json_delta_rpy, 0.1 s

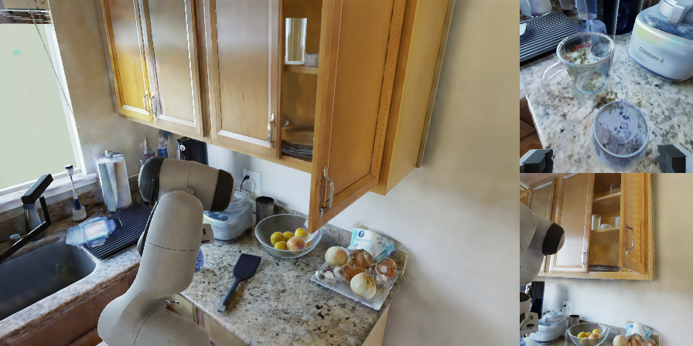R 413 425 155, 34 52 -78, 82 -57 -3, 77. Camera -247 -493 938, 70 59 -40, 64 -77 0

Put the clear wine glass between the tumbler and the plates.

{"arm": {"position": {"x": 0.9, "y": -0.1, "z": 0.4}, "grip": 1.00}}
